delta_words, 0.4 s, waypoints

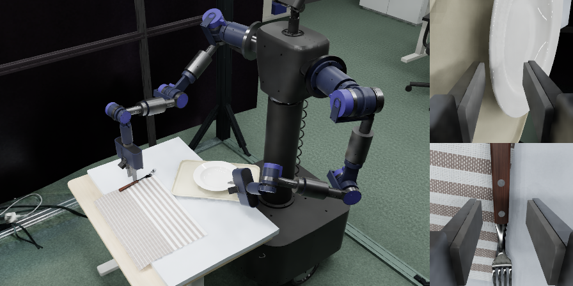R -368 1262 1584, 0 100 0, -69 0 73, 30. L 71 1251 1498, -40 56 72, -27 -83 49, 26. Camera 1310, 0 56 83, 100 0 0

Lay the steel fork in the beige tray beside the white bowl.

R left 1 down 23 near 3 tipaway 0 close 1 L right 18 up 20 near 73 tipnear 12 ccw 14 tipright 12
